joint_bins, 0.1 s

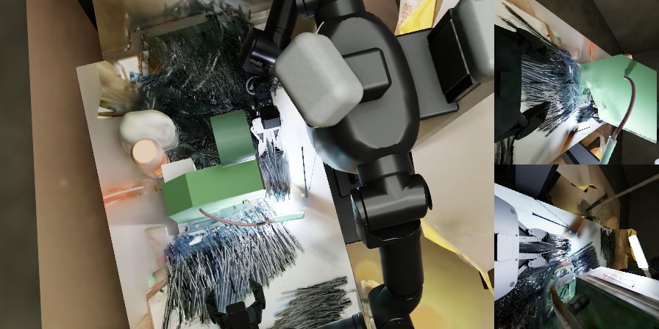R joints 8 -48 49 -126 4 25 33, 165 9 51, 3 74 -67, 100 -2 2, 12. L joints 1 47 -1 -81 4 -11 -84, 357 308 108, 3 -75 -67, -100 -4 -1, 92. Camera 306 282 1739, -4 -16 -99, -97 24 0

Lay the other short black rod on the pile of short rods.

146 136 134 127 140 131 109 37 128 128 128 128 128 128 128 255
